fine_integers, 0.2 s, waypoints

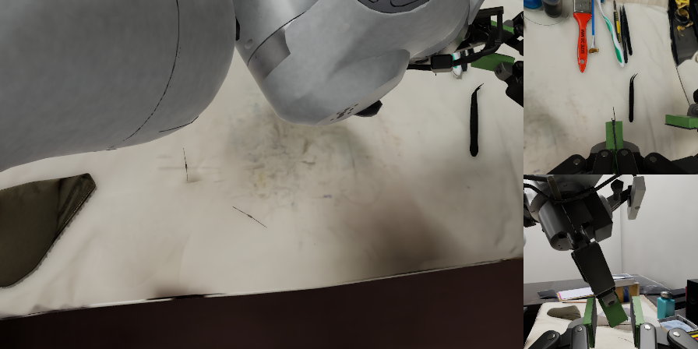R 407 -266 239, 16 95 26, 99 -16 0, 35. L 418 -213 213, 39 -34 -86, -8 -94 33, 0. Camera -10 -3 841, 39 -2 -92, 0 -100 2
40697,-26594,23912,-11114,-9432,-14535,3518,41793,-21276,21306,27319,-92,5828,48

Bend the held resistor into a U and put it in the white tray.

40998,-26041,24629,-10990,-9351,-14706,3461,41385,-21541,24294,26864,-838,5667,0
